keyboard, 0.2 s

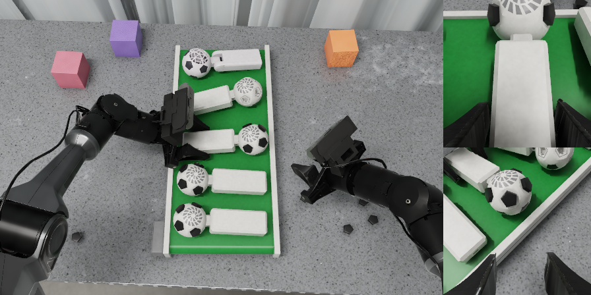R 149 727 311, -52 67 53, 72 2 69, 38. L -46 792 383, 77 63 0, 0 0 -100, 56. Camera 850, -1 91 42, 100 1 0

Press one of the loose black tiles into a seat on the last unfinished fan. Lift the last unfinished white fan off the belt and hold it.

R> d4 f11 s12 k5 e2 x2 L> z2
